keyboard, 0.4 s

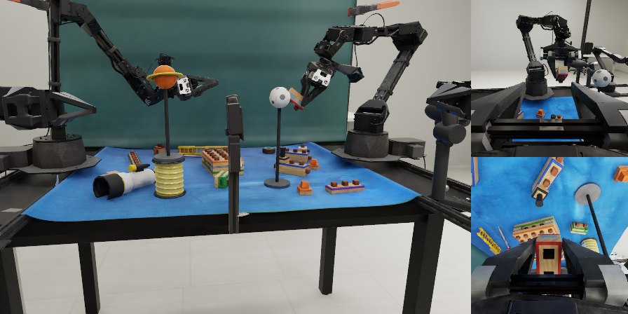R 199 57 970, -40 92 -1, 0 -2 -100, 31. L -70 -3 1044, 96 -25 -9, -11 -7 -99, 56. Camera 274, 0 22 98, 100 0 0

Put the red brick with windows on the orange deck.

R> a30 r21 w22 e4 j10 x11 L> d13 f7 w5 e1
